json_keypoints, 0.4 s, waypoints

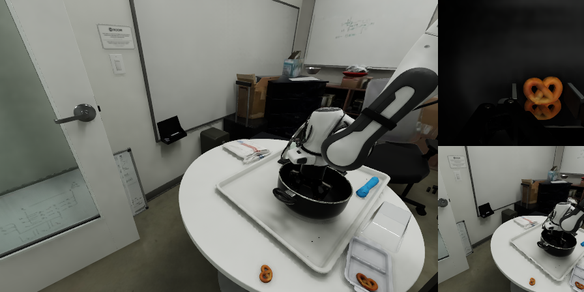R 614 -67 29, 0 1 -100, -100 0 0, 57. Camera 476 533 532, 62 -63 -47, -71 -70 -1
{"arm": {"points": [614.1, -68.0, 149.3, 652.5, -67.2, 29.3, 575.5, -67.3, 29.3]}}

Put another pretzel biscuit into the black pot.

{"arm": {"points": [595.7, -52.2, 260.9, 633.9, -52.5, 140.8, 557.0, -51.9, 141.0]}}
